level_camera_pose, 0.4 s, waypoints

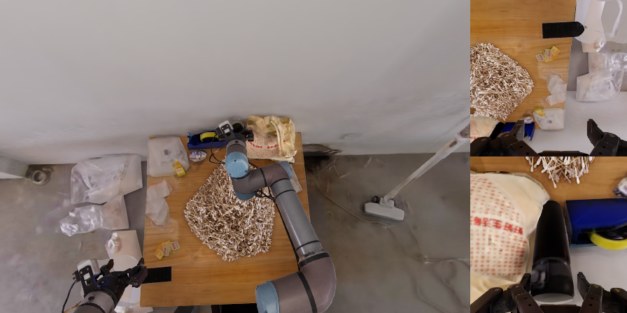R 3 1084 406, -1 71 70, -100 0 -1, 69. L -330 875 -104, 0 89 46, -100 2 -3, 88. Camera 1280, 0 97 25, 100 0 0
R501771351499571570400500499069 L418719224500589546400502497088

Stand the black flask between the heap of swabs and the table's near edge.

R501772353499571570400500498069
